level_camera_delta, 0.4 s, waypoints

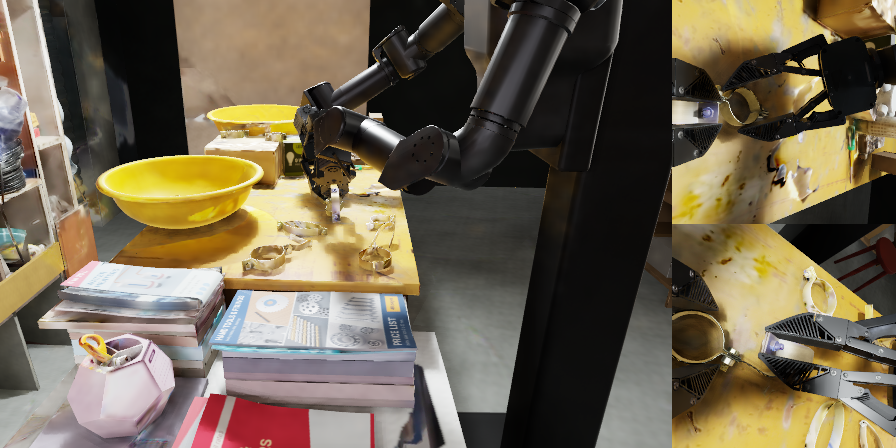R -3 436 1280, 33 76 -56, -93 16 -34, 51. L 2 399 1219, 3 64 77, 100 -7 1, 20. Camera 459, 0 37 93, 100 -1 0

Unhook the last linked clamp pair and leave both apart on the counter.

R494490495495506497458 L501492501500499503480
